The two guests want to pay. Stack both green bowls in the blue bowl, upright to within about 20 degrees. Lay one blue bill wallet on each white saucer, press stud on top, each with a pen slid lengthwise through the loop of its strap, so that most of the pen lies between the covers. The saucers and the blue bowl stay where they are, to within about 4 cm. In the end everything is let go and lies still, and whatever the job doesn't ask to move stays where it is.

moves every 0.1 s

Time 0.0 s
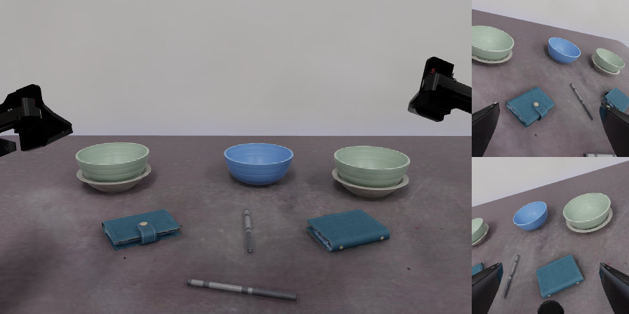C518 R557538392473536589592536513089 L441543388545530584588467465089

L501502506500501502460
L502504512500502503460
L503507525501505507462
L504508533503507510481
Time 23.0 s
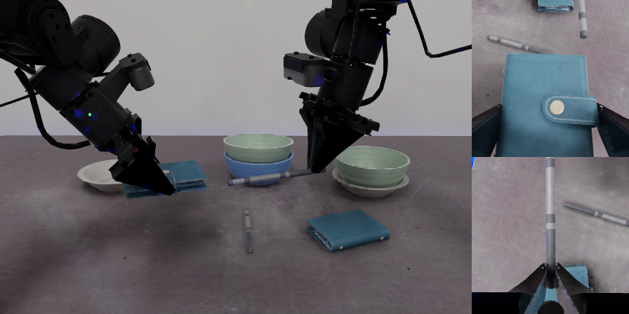C518 R523560408470595491470500595007 L474562401561577520530500405078

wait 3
R497500499
R495500498
R490500496
R487499496499499500494
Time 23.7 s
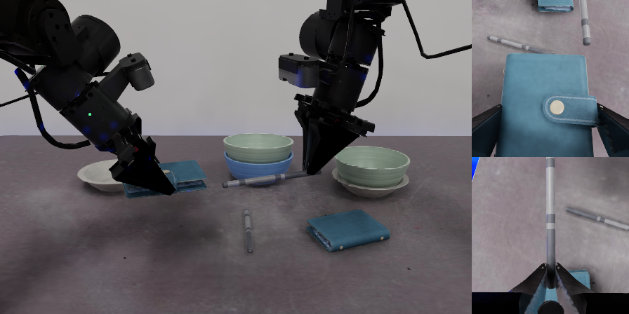C518 R520561406470595490469501595007 L474562401561577520531500405078

R485500496
R485500495
R485500496
R485499498499501500494
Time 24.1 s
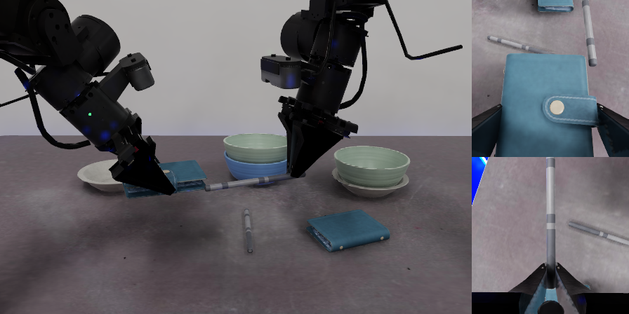C518 R515561404470595488468502595007 L474562401561577520531500405078

R486500501
R486500502
R486500500
R486500499
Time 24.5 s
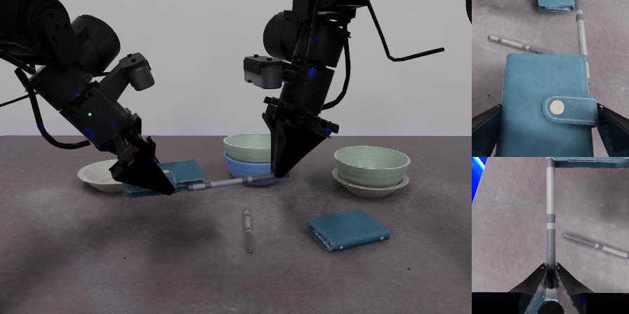C518 R510561404470595487468503595007 L474562401561577520531500405078

R484500498
R482500497499501500494
R478500495
R476500493
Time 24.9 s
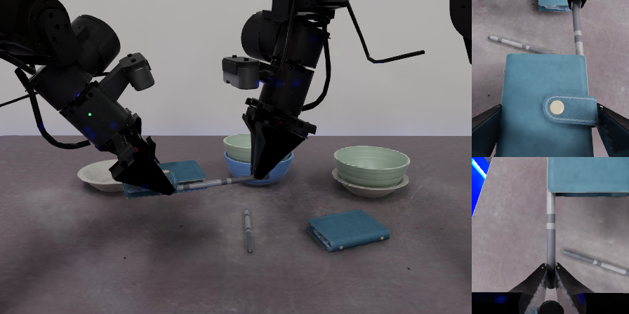C518 R502561403470595486468504595007 L474562401561577520531500405078

R476500493
R479501495499501500494
R484501496
R491500498
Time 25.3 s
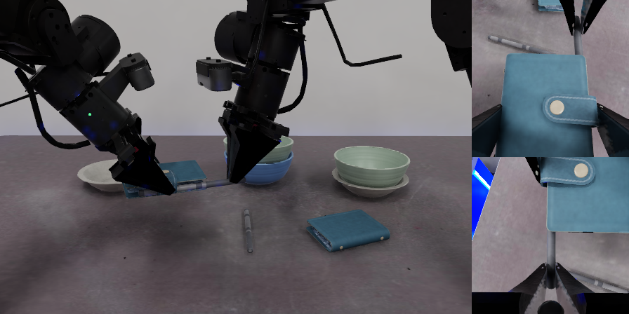C518 R495561400470594485468505595007 L474562401561577520531500405078

R491500498
R491500499
R491500498
R492500498
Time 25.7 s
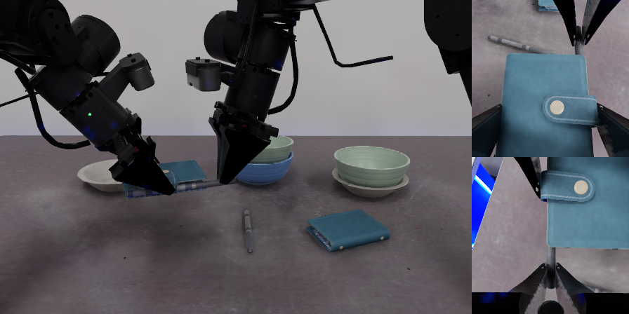C518 R492561399470594485468505595007 L474562401561577520531500405078

R493500499
R493500500
R493500500
R496501500
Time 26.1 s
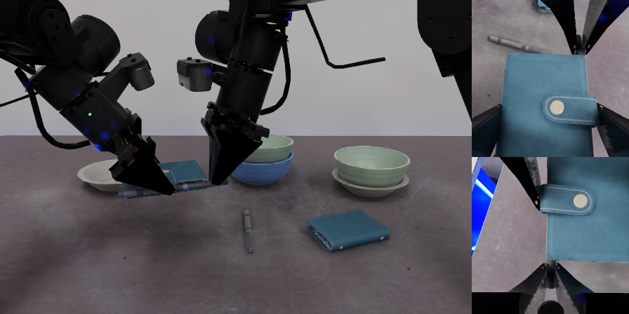C518 R490561398470594485468505595007 L474562401561577520531500405078

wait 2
R500500502
R500500502
R500501502
R500501502
R500500502
R500500502
hold
R500501502
R500500502
hold
R500500502501501499516
R500500501501501499516
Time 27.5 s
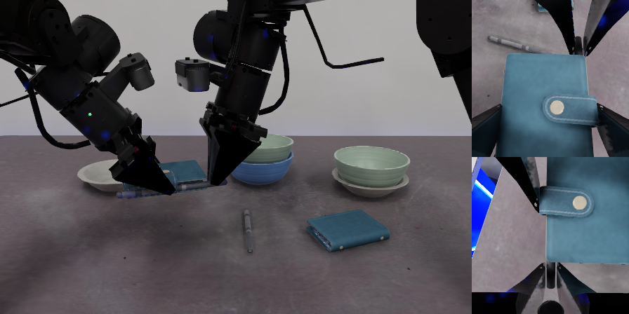C518 R489561399470594485469505595015 L474562401561576520531500405078

R500500501500500499512
hold
R505499502
R509497504
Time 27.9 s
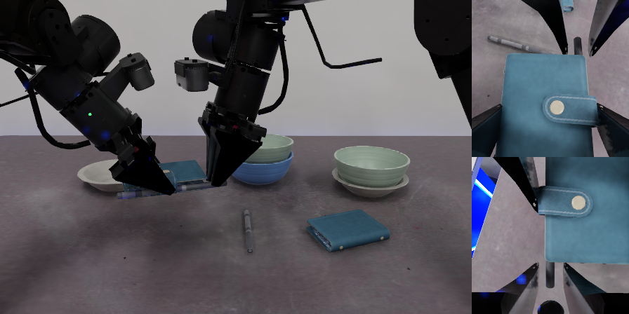C518 R490561399471594485469506595021 L474562401561576520531500405078

R519495510502502501500
R526493514503504502500
R528494521505508504517 L499499502500499500490
R527498527506510506517 L498497505500498500490
